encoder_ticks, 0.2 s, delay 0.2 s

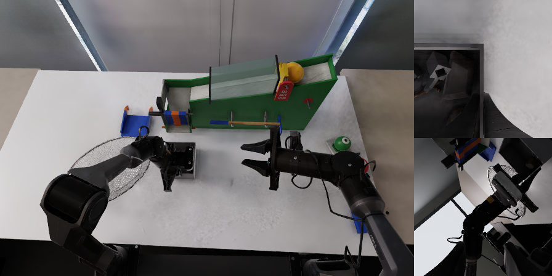R joints 9 73 -49 77 63 26, 259 -73 292, 26 89 -38, -67 -11 -73, 36. L joints -23 102 -55 -20 43 78, 277 139 53, -2 -24 -97, -100 -3 2, 3. Camera 3 0 875, 46 5 -89, 6 -100 -2
2145,2881,1494,2920,2764,2341,36,1782,3213,1426,1821,2537,2940,3

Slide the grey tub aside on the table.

2145,2881,1494,2920,2764,2341,36,1656,3158,1445,1838,2510,2734,0
